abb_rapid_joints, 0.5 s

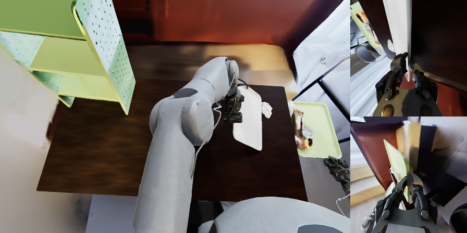R joints -98 -77 138 -75 0 2 46, 314 -557 -19, 87 -5 -49, -49 0 -87, 5. L joints 168 99 -126 -41 94 -3 51, 506 -67 129, -6 -47 -88, 14 87 -48, 5. Camera 138 215 866, 39 -2 -92, 1 -100 3
T_ROB_R: MoveAbsJ [-98.3,-77.0,138.1,-75.4,0.1,2.2,45.8], vmax, fine, tool0;
T_ROB_R: g_MoveTo 5.0;
T_ROB_L: MoveAbsJ [167.8,98.6,-126.0,-40.9,94.1,-3.2,50.6], vmax, fine, tool0;
T_ROB_L: g_MoveTo 4.6;

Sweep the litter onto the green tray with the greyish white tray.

T_ROB_R: MoveAbsJ [-97.7,-76.7,137.8,-74.9,-0.1,2.4,45.6], vmax, fine, tool0;
T_ROB_R: g_MoveTo 0.0;
T_ROB_L: MoveAbsJ [167.8,107.8,-131.7,-44.9,87.0,-15.3,37.1], vmax, fine, tool0;
T_ROB_L: g_MoveTo 0.0;
